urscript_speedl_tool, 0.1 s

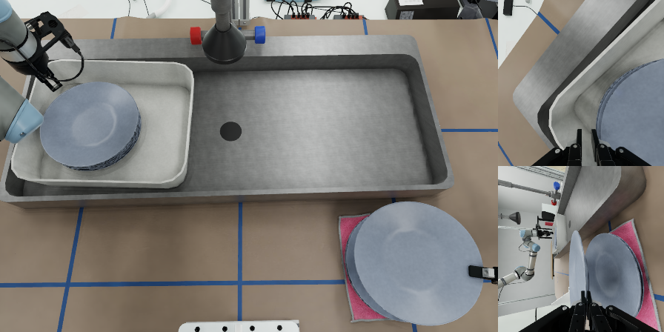R 461 665 29, -90 39 18, 38 92 -8, 4. L -493 701 489, -17 97 16, 70 24 -67, 18. Camera 801, 1 94 35, 100 -2 0

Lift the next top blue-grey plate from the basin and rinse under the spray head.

speedl(in_tool([0.000, 0.000, 0.000, 0.00, 0.00, 0.00]), a=5) # right
rq_move(253) # right
speedl(in_tool([0.001, -0.001, 0.059, 0.00, 0.00, 0.00]), a=5) # left
rq_move(255) # left
